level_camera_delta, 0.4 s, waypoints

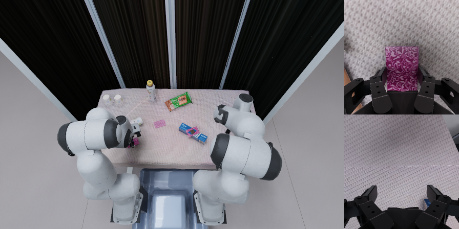R 356 1106 555, 0 100 -1, -53 -1 -85, 85. L -311 1238 514, -1 100 1, 40 1 -92, 52. Camera 1256, -2 86 51, 100 2 0

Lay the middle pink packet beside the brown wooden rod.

R500500500500500500501 L499500505502503500483
